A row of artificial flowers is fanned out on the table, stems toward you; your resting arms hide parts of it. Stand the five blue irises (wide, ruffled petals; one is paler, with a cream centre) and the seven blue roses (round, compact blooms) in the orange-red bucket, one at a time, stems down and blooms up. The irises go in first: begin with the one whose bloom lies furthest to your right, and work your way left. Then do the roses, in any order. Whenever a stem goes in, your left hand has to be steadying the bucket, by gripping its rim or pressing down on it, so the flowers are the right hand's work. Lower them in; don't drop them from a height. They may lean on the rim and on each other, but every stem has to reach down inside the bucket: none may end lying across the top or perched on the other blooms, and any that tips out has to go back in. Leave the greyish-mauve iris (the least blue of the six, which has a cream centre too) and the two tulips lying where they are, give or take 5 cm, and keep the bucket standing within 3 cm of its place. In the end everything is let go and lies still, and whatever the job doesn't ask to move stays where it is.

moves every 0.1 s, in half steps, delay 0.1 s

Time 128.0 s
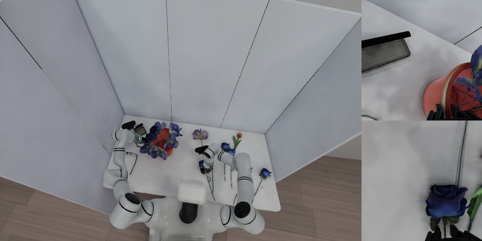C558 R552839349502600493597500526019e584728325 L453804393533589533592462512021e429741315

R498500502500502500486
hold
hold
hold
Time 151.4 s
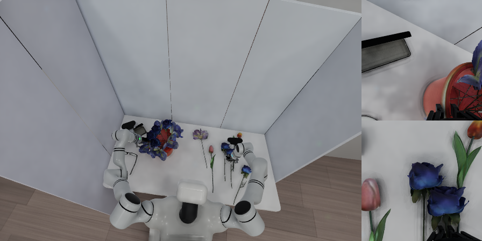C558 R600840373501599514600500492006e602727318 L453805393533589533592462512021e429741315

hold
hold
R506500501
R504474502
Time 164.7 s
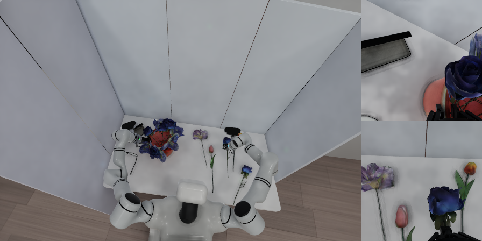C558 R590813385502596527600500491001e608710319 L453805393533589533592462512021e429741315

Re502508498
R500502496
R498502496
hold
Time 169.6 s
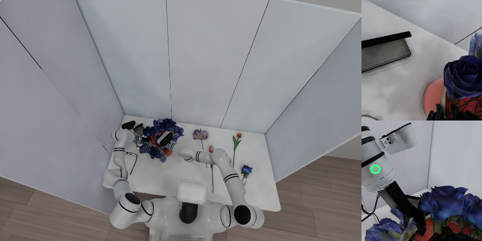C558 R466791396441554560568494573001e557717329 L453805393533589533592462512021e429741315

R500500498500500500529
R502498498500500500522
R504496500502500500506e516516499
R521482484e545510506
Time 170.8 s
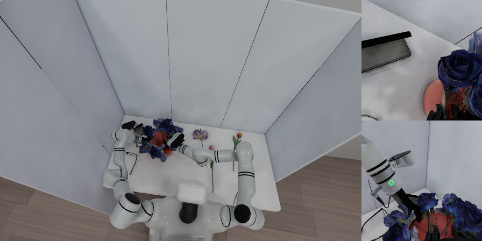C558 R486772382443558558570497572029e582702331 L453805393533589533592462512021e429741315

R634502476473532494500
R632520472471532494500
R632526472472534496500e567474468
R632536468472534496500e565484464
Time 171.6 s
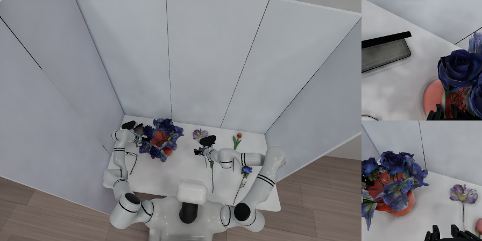C558 R537782368471583548594515532027e607688318 L453805393533589533592462512021e429741315

R621546465472534496500e548500458
R621548461472534496500e548510458
R623552457472534496500
R623550459472534496500
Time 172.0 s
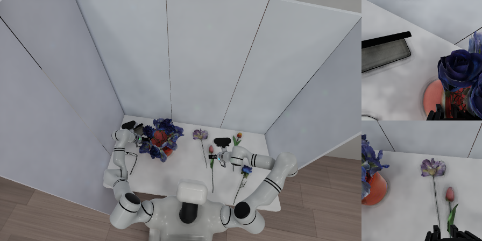C558 R560792360482592535598516508026e615688311 L453805393533589533592462512021e429741315

R621550459472534496500
R617550458472534498500
R616552454472534496500e531536469
R618554452472534496500e530544471
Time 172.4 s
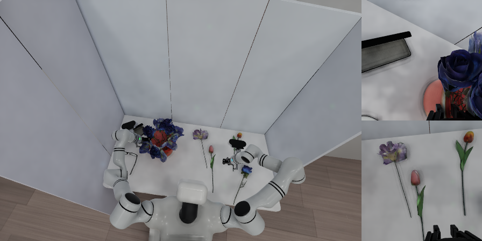C558 R585801353491598519598513483026e621689305 L453805393533589533592462512021e429741315

R614558446472532496500
R608556446474532498500
R602556451474528498500
R577550459480522498500
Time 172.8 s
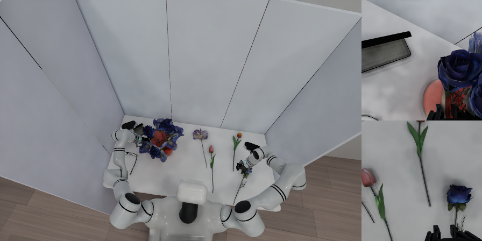C558 R609812344496600503592505460026e624697301 L453805393533589533592462512021e429741315

R545542468486516499500
R519524482492508501500
R505510490e502516496
R496502496e504510496
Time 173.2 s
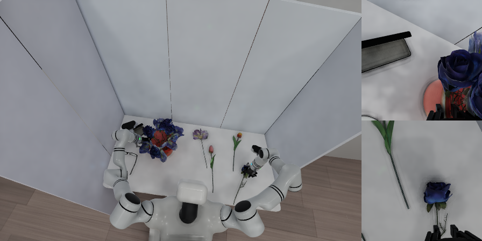C558 R618819340497600495588500452026e624704302 L453805393533589533592462512021e429741315

R501502494
R502502496
hold
hold
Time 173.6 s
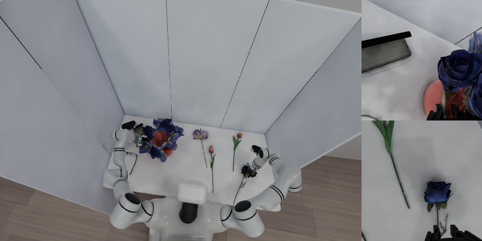C558 R618819339497600494587500452026e625705302 L453805393533589533592462512021e429741315

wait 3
R505520506
R507538511
R503560510498498502500
R501574508
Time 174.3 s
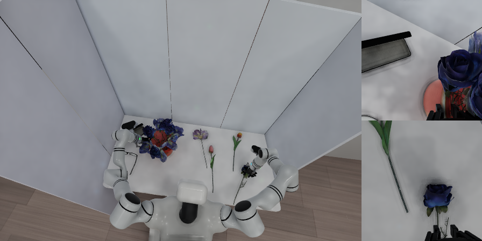C558 R619824341497600494588500452026e623710303 L453805393533589533592462512021e429741315

R494570499
R490558495
R496544496
R496538496
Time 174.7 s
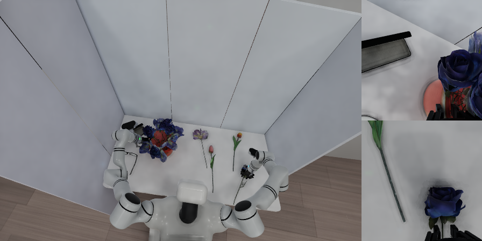C558 R619836341496600494588500452026e619720305 L453805393533589533592462512021e429741315

R496522498500500500474
R498508498500500500474
R502500502500500498485
hold
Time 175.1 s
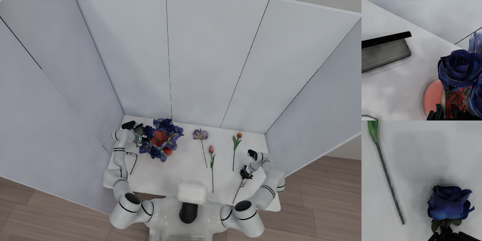C558 R619840341496600493588500452002e618723306 L453805393533589533592462512021e429741315

hold
hold
R498472502
R500446502
R510408505
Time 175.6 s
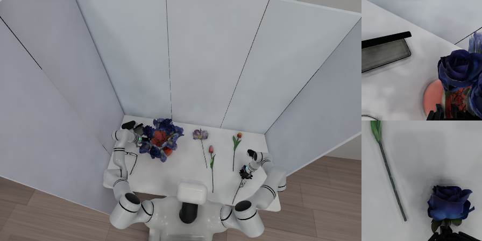C558 R617837340496600493588500453002e619720305 L453805393533589533592462512021e429741315

R512386503
R513388507e528424475
R513404507e520440476
R510448499
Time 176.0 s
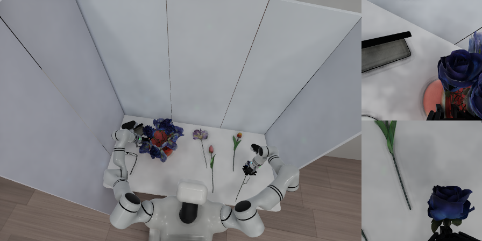C558 R618817341496600493588500453002e624707303 L453805393533589533592462512021e429741315

R508482499
hold
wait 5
R473482510506498501498
R444466521510496501498
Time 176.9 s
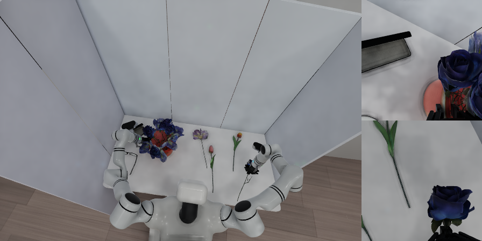C558 R618812341497600493588500452002e625702301 L453805393533589533592462512021e429741315

R415454540518492500498
R398450547522490500498
R390448552524488500498
R390446552524488500498
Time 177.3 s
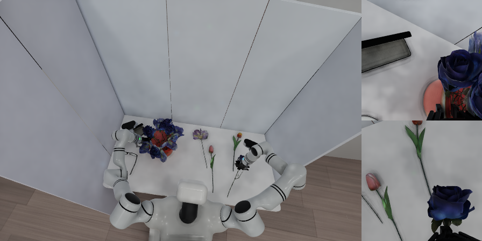C558 R599803347496600505590506456002e624696302 L453805393533589533592462512021e429741315

R388446552524486500498
R388446552524486500498
R384444552524484502498
R384444550522484500499
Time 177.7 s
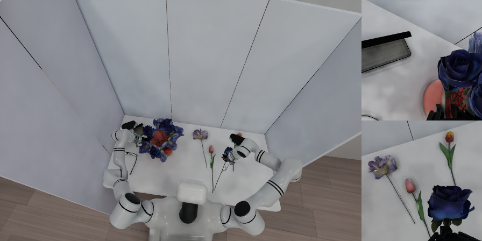C558 R577792357495598521592513464002e618690309 L453805393533589533592462512021e429741315

R386444548522486500499
R382442548522484502499
R386442548522484500499
R386440548524486500499
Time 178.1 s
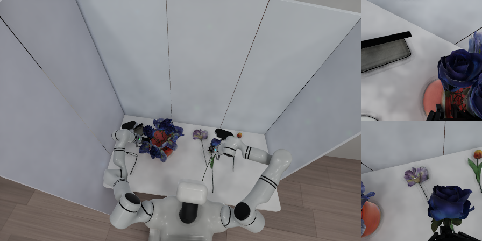C558 R554781367492593535595518474002e607688318 L453805393533589533592462512021e429741315

R384438548524484500499
R386436548524484500499
R388436548524484502499
R388436546522484500499
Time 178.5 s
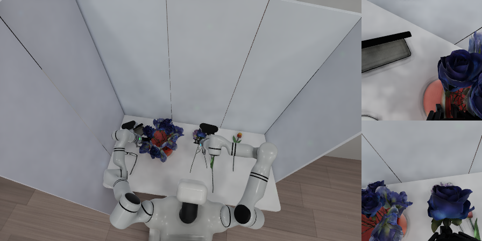C558 R532768378488586550597522487002e593685325 L453805393533589533592462512021e429741315

R390436548524484500499
R386436548524482500499
R388438548524482498499
R386438548526482498499
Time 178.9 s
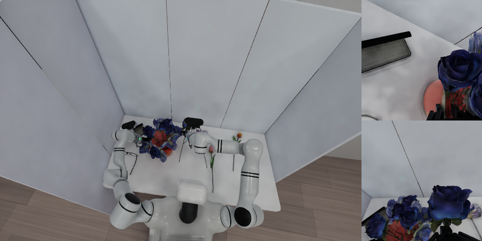C558 R511754389482576562597522500002e577683328 L452805393533589533592462512021e429741315

R382444548528480496499
R384450550530478493499
R380466549531476491499
R380478549531476491499
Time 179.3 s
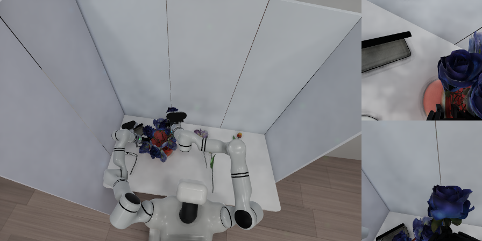C558 R489742400476563574597517518002e560684328 L452805393533589533592462512021e429741315

R381502541531478489499
R389520534531480489499
R405544516525482490499
R424556507521484490499
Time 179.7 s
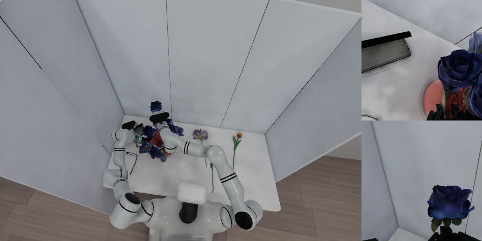C558 R468742410469546583594505533002e543692325 L452805393533589533592462512021e429741315

R463568489505490494499
R492574475494494497499
R516580475486500499499
R521590470484500499499
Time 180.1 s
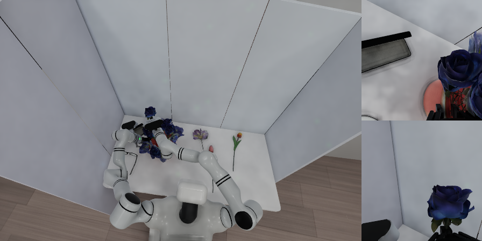C558 R461754408465545582592501538002e538701323 L452805393533589533592462512021e429741315

R521592468482500500499
R523592468482500500499
R521586470484500501499
R517584468484498499499
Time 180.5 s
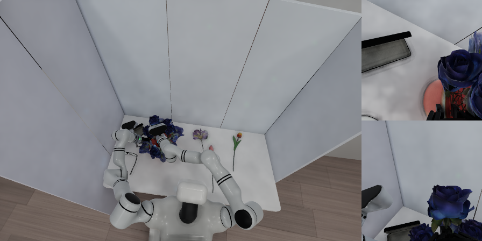C558 R465771402465554576593506537002e541706325 L452805393533589533592462512021e429741315

R514568475486500499499
R510558477488500501499
R506548479490498501499e510530501
R504542480492498501499
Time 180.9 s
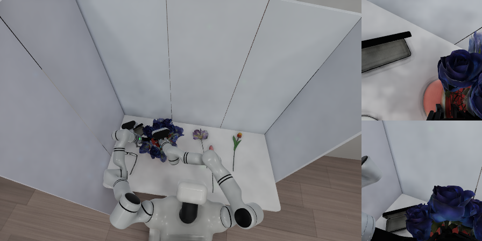C558 R469783398466560572593509537002e544711325 L452805393533589533592462512021e429741315

R501526486
R497514490
R497508494
R497506494
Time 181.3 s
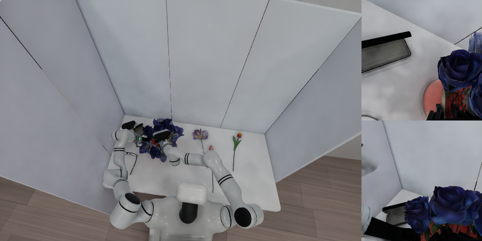C558 R469787397465562570592510537002e545714326 L452805393533589533592462512021e429741315

R497506494
R497506494
R498506496
R498502496
hold
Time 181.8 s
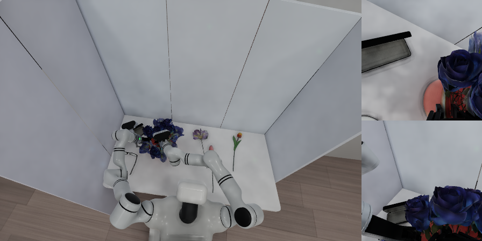C558 R469787396465562570592510537001e545714326 L452805393533589533592462512021e429741315

hold
hold
hold
R502500502500500500529
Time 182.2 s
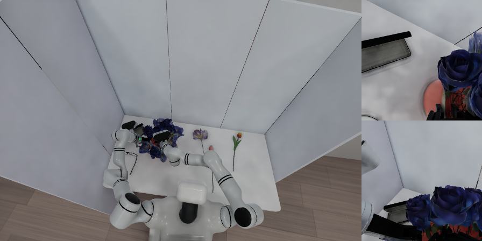C558 R469788396465562570592510537001e545714326 L452805393533589533592462512021e429741315

R502500500500500500529
R502498500500500500522
R504496500500500498505
R516494477496500496500
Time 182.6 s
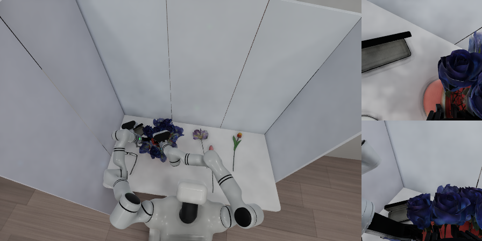C558 R469788395465563569592510537028e546713326 L452805393533589533592462512021e429741315

R522488454492500497500
R528480453494502497500
R531474461496502496500
R525448466498498498500
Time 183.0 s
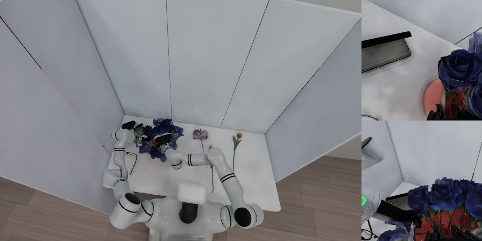C558 R473786386466567566592510537029e550708328 L452805393533589533592462512021e429741315

R524420474500496502500
R538418481500496502500
R554436477500496502500
R582470475
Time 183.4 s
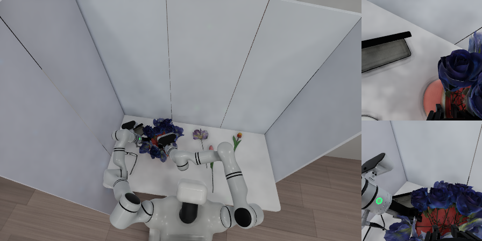C558 R479773379463568564591511540029e559699331 L452805393533589533592462512021e429741315

R602498471500500500500
R616524476
R617536480
R621542487502506498500
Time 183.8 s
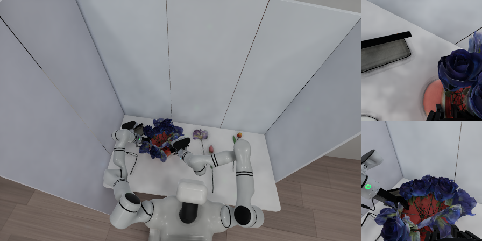C558 R498773372462568563590512542029e577698331 L452805393533589533592462512021e429741315

R622540495504508498500
R619526502504508498500e607530463
R617514502502508498500e608516452
R588502498
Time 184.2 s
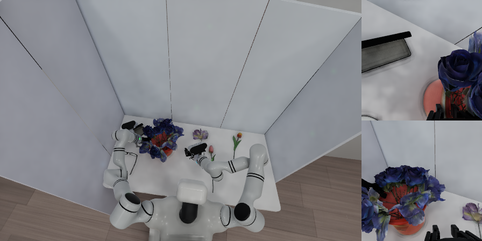C558 R522780370466567566592510538029e596703326 L452805393533589533592462512021e429741315

R564496494
R530496495
R512498501e517506488
Re508508495
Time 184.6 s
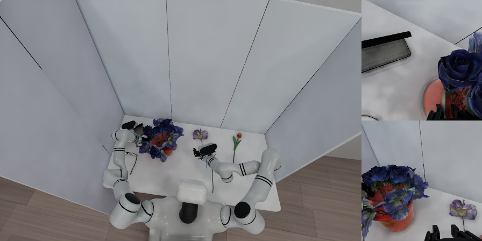C558 R532780370467567567593509536029e607702320 L452805393533589533592462512021e429741315

hold
hold
hold
hold
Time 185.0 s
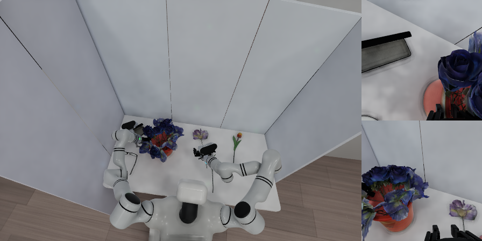C558 R532780370467567566593509536029e608703320 L452805393533589533592462512021e429741315

hold
L500500500500500500516
L500500500500500500516
L500500500500500500514
L502498502
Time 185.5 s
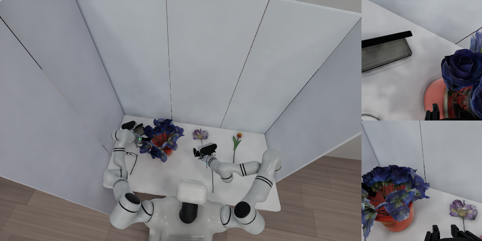C558 R532780370467567566593509536029e608703320 L452805393532589532592462512034e429741315

L502498502
L502498502
hold
L495478494
L487458487
L476442482
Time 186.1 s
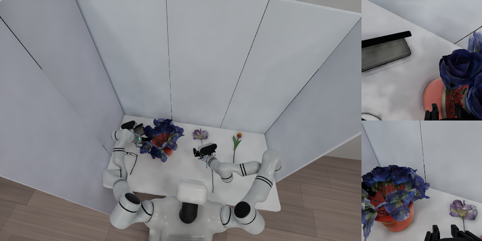C558 R532780370467567566593509537029e608703320 L452802392533589532592462512036e428741315

L474436478
L470426475
L467420471
L466416457
